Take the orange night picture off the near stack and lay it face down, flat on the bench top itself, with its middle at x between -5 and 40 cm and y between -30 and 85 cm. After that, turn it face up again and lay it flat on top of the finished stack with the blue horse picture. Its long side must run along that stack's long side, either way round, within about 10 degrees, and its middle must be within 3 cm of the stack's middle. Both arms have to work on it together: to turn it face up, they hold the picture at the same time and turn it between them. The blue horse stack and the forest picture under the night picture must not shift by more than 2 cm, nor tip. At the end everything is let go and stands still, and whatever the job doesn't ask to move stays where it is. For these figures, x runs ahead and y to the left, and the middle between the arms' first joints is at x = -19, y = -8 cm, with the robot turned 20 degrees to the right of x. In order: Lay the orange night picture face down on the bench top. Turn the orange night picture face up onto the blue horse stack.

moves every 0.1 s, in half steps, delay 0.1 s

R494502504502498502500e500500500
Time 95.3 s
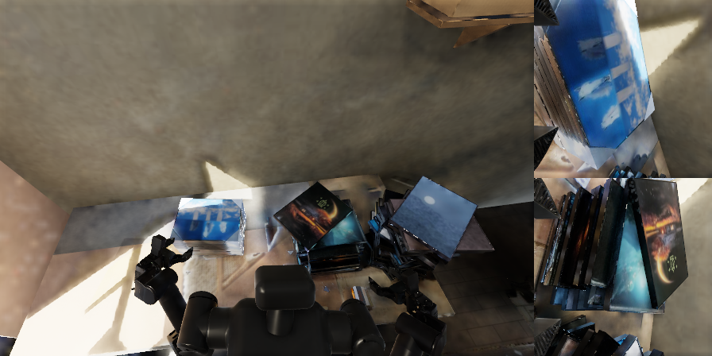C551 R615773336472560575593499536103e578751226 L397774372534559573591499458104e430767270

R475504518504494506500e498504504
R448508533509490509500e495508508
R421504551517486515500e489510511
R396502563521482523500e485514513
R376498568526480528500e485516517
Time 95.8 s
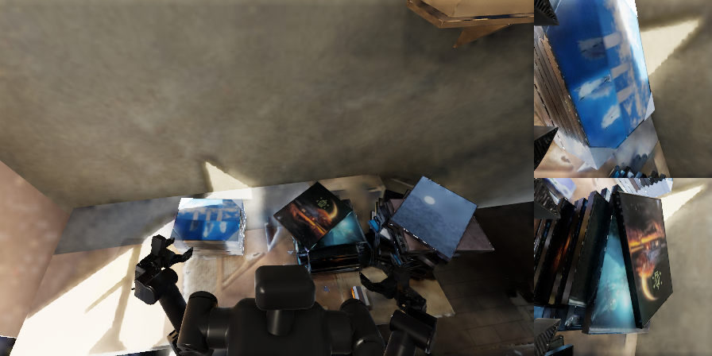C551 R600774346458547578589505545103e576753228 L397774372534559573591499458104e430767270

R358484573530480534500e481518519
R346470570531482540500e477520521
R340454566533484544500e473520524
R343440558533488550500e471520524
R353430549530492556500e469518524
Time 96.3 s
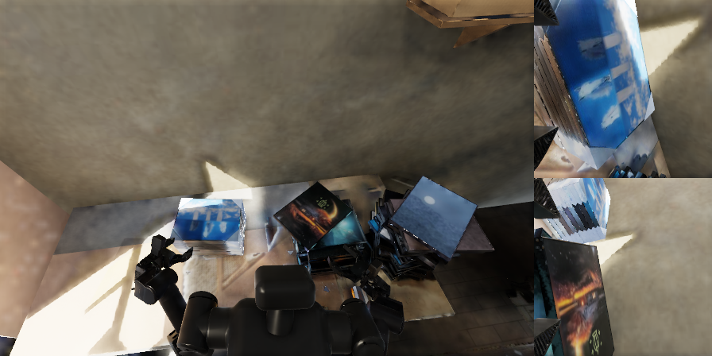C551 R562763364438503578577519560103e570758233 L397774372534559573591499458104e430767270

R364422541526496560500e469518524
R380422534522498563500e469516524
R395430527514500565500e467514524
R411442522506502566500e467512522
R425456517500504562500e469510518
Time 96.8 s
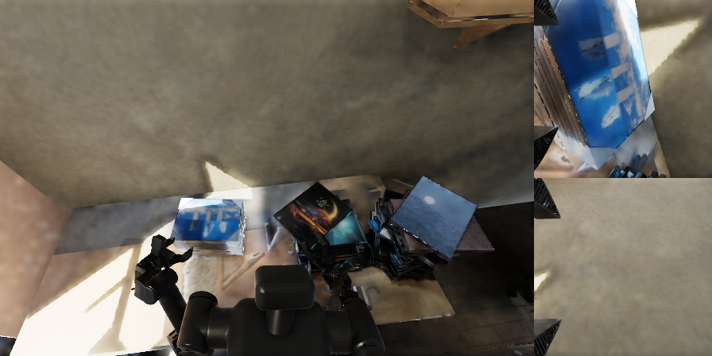C551 R537745372450459576561546565103e563761238 L397774372534559573591499458104e430767270

R433474514494502559500e471508518
R439488512489502555500e471508516
R443502512485502549500e473506514
R444512508483500541500e477504512
R450518503484498533500e483502509
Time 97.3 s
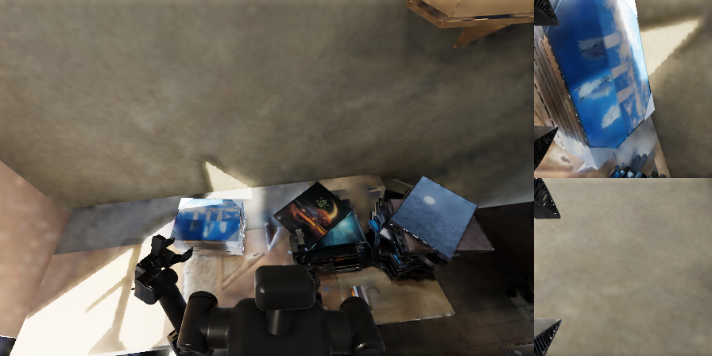C551 R523742376478448583534575556103e556763242 L397774372534559573591499458104e430767270

R458518501486498527500e486502507
R466516500489498519500e488502507
R478508499495498510500e490500503
R490502501e492500501
hold
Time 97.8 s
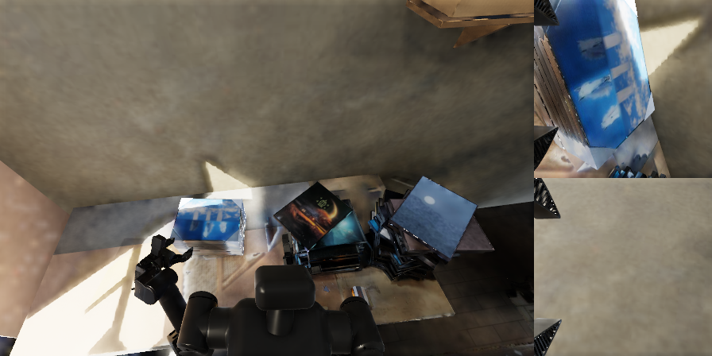C551 R515745376486453587519585549103e554763243 L397774372534559573591499458104e430767270

hold
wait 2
R502502502498502504500e500502504
R505506508497504510500e501504512
R505514514493506518500e504508526
R505530520487508523500e506512538
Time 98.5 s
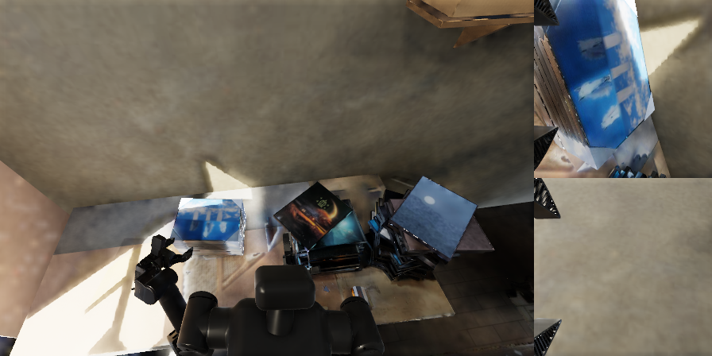C551 R517747378491455589515587546103e554764246 L397774372534559573591499458104e430767270

R497548522484508525500e507514548
R495568522477510523500e507514554
R491588519473510518500e508512558
R491600513471508512500e510510558
R492606506468508506500e512508555
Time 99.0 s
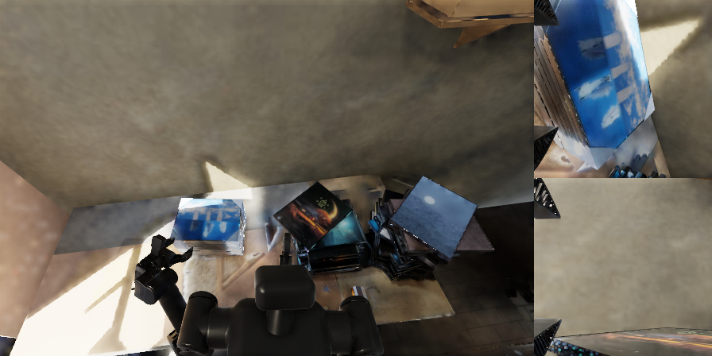C551 R519766383510475596499597525103e555767257 L397774372534559573591499458104e430767270

R500600498470508500500e511506551
R504584494474506496500e509504544
R506564494482506495500e508502534
R504536496490504497500e503500522
R500508498e503500508
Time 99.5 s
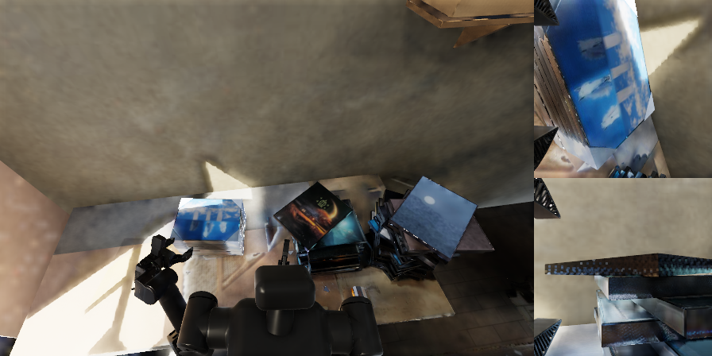C551 R520790382518500598499600500103e557768268 L397774372534559573591499458104e430767270

hold
hold
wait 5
R503500508500500500490 L502498498502500500500
R503498514500500500490 L502496496504502500500
R505498522500500500473 L503494492506504502500e490494467
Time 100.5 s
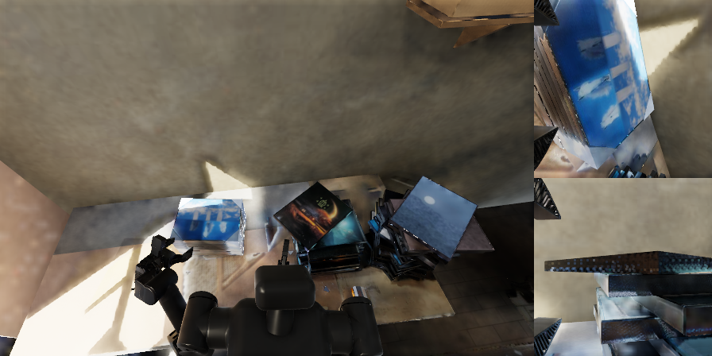C551 R520790382518500598500600500100e558768269 L397774372535558573590500457104e430767269

R508498526500500500478 L505494488508504501500e487492457
R510496527500500500467 L505494478510506503500
R510496527500500500477 L507490478514506503500
R510498527502500500472 L507488478516504501494e509494453
R508498530500500500482 L509486479516506501494e501490446
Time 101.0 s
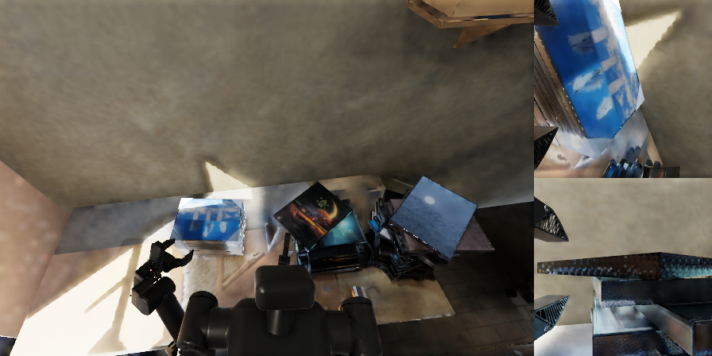C551 R522789388518500598500600500058e558768273 L400770369538550578588506453103e431767262

R508498530500500498488 L506494472514508503493
R506496530 L508490475516508501500
R508500528 L508492475514506499500e503488456
R506500528e506496530 L509490477516506501500e495482448
R506500530e504496532 L506496472514508503500
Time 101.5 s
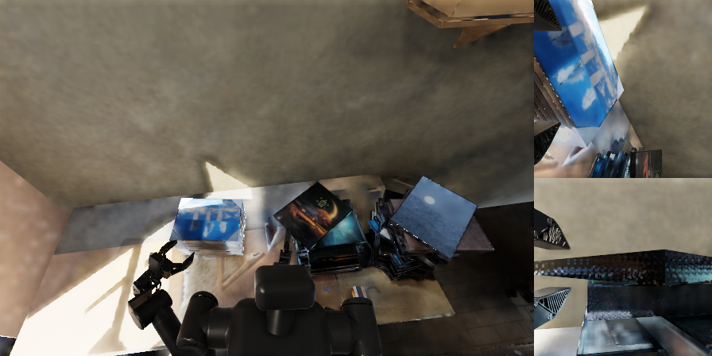C551 R524790395518501598500600499044e559768278 L403765364544536582584517448096e433764251

R504492530 L506492474514506501500
R504496528 L509490477516506501494e498484462
R506498528 L511488477516508501494e487480457
R506498528 L510496473512508501493
R504498524 L511492477514508501500
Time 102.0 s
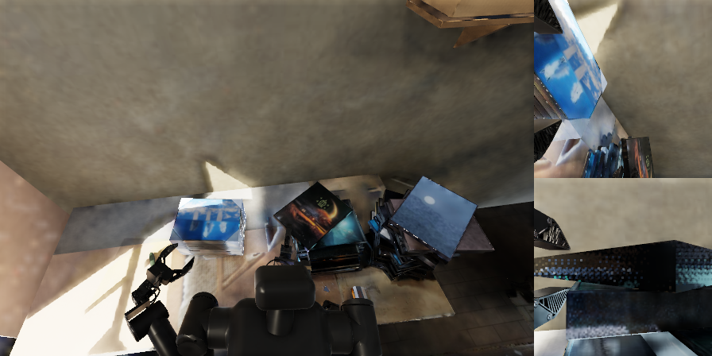C551 R525789402517500598501600500044e559767283 L406761358550523584579527445090e432761243

R503498520500500502493e504494526 L509488479516508501500e488484471
R501498516500500502493e506494526 L507486480516506501500e480478465
R501492510504500498460 L510496475512508503500
R498496502502500500462 L513492477516508501500
R498502500500500500474 L513488479518508501494e485484481
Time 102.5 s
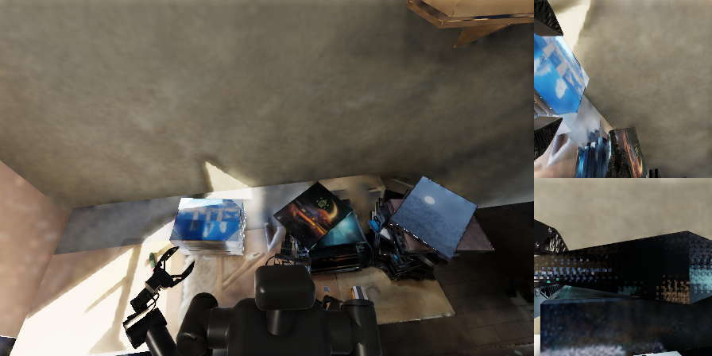C551 R525789405518500598500600500024e560766287 L408757353555513583575536445088e431759238

R498500500500500500481 L511486481516508501494e474480476
R498494500500500500481 L511494477512508505493
R498488500500500500481 L511490479514506507500
R498478500e513496515 L511488481515504509500e483482481
R500468502e515496517 L511486481517502511500e474476474
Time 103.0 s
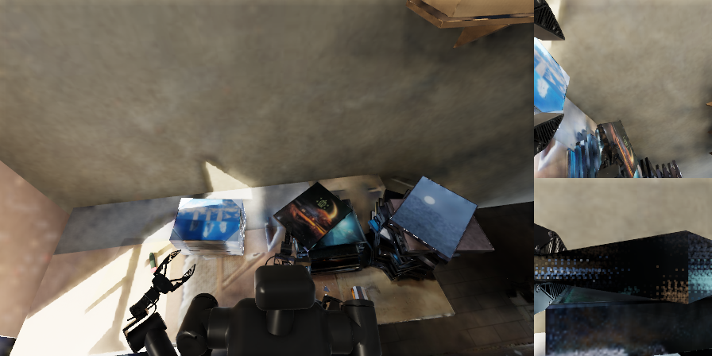C551 R525788404518501598500600499021e560766287 L411753348559502581570548447081e429757236

R498462504 L512492475513504515500
R498458504 L513490477513502517500
R500460504 L511488479513500519495e487480479
R500458504 L509486481513500519495e480474473
R500462504 L513492477511502521494
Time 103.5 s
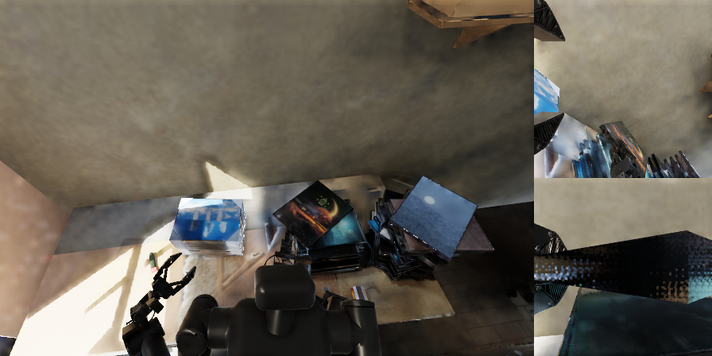C551 R525782404518502598500600498021e563765290 L415748342560499580559567456077e426752231

R500466502 L511490479513500521500
R502476502e499502492 L509486479515498519500e491482483
R500482504e495504486 L511484481515500519500e485478479
R504494502 L513492477511502521500
R502494500 L509488479513500521500
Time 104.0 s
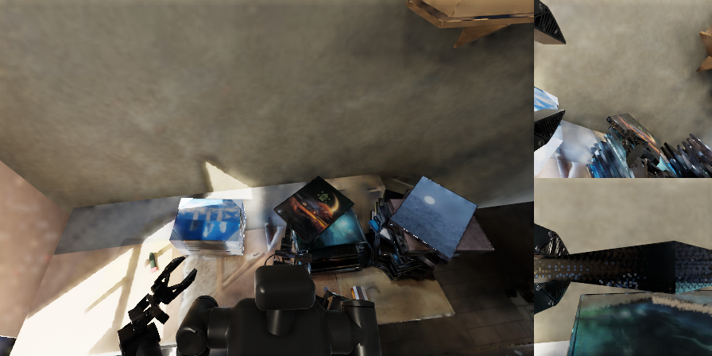C551 R525779405517501598500600499021e563765290 L418745337561500580547581465074e424749228

R502488502 L509484479515498519495e497488488
R502486502 L511484481515500519495e493486486
R500490502 L511488477513502521494
R500492502 L509486481513500519500
R500496502 L503490490509498511500
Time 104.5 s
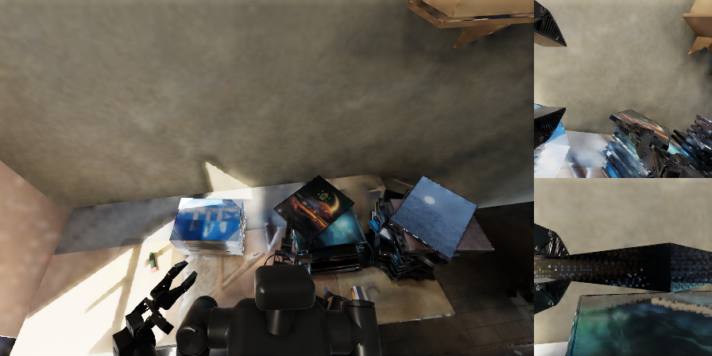C551 R525778405518500598500600500021e563766290 L420742332561500579530592476068e424748226

Re495504488 L505490490509498509500e497492492
Re495504488 L507488488511500513500e495490490
R502508498 L507492486509502513500
R502504498 L505490490509500513500
L505490490509500511500
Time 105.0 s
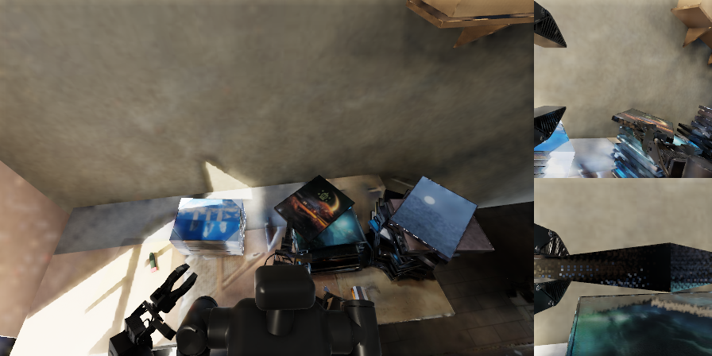C551 R525778405518500598500600500021e562766289 L422739329561500579519597485067e425747225

L505490490509500509500
L503492492507498510500
L502494496504498506500e497492492
L504496496504500506495e494490492
L503498492503502508495
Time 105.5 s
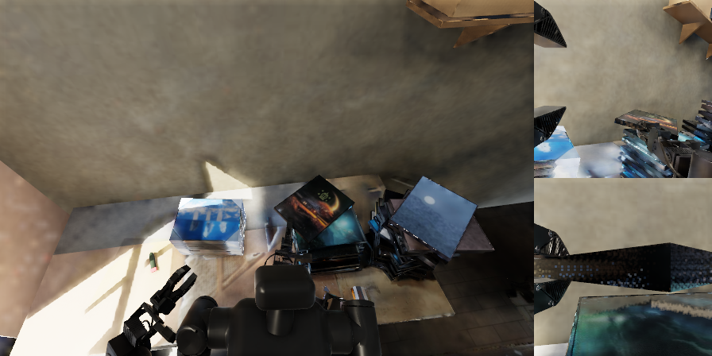C551 R525778405518500598500600500021e562766289 L423737327560499580513599491066e426747225

L502496494504500506500
L504494494504500506500
L504494494504500506500
L504494494505500508500
L504494494506500508500
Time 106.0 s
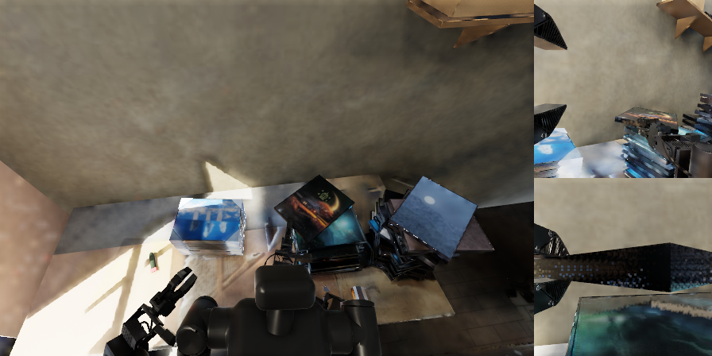C551 R525778405518500598500600500021e562766288 L424736326561500580507600494062e426747224

L504494494506500506500
L502496496504498506500e500494494
L502496496504498506500e497492492
L503496492504500506500
L504496494504502506500
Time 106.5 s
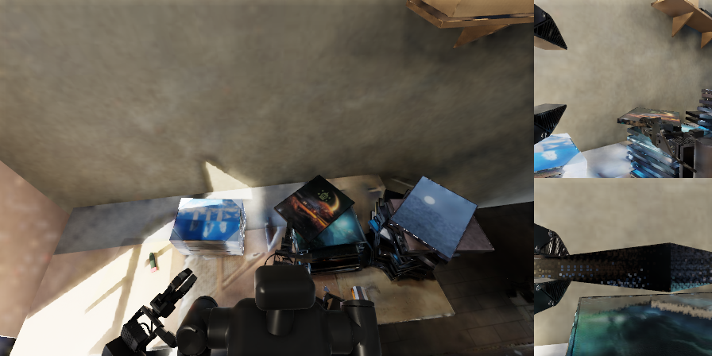C551 R525778405518500598500600500021e562766289 L425735324560500580502600499062e427747224

L502498496
hold
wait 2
R496500502e500500502
R487496509500494500490e504498506
R473490518502488500490e511496509
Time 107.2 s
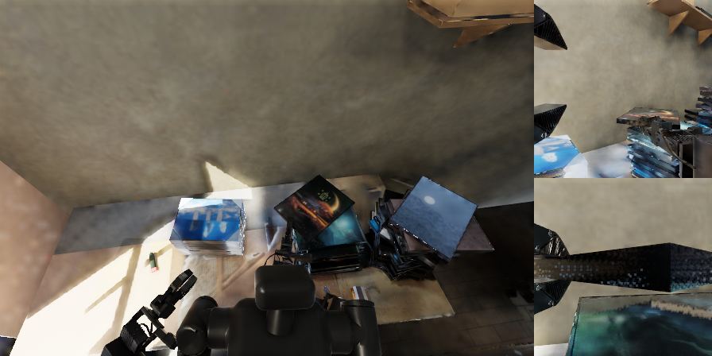C551 R524778405516500599500600500021e563766289 L425734323561500579500600500062e427747224

R461486525504482500490e517494515
R450480529504476498490e521492521
R438474530506472498490e526490526
R430470531508468497490e528486530
R422466527508464497490e532484534
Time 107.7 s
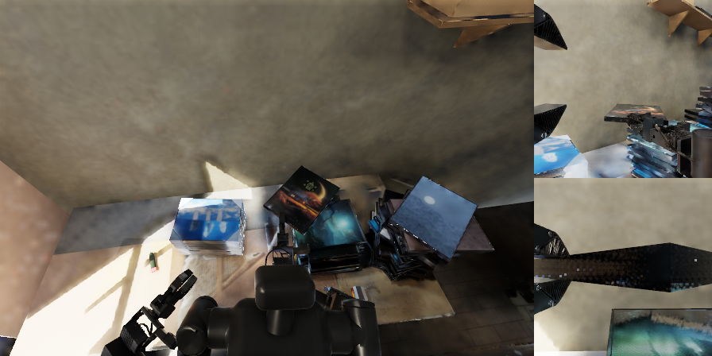C551 R510773412493497600501600503021e568763294 L425734323561500579500600500062e427747224

R417462521508460495490e536480536
R413462512508456495490e540476538
R412462502506456496490e541474539
R413460490506454496490e541470539
R414460477506452496490e543466539
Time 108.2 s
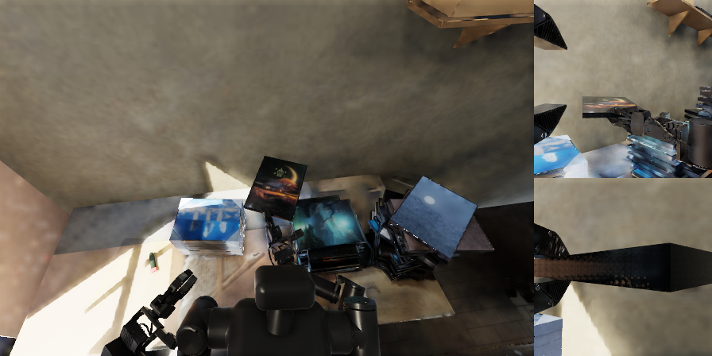C551 R486766413454494588502600508021e578758303 L425734323561500579500600500062e427747224

R422462465506450496490e545462539
R429462452504450496490e544458537
R440462440504450496490e546456535
R451462429504450496490e546454533
R465464420502452496490e544450529
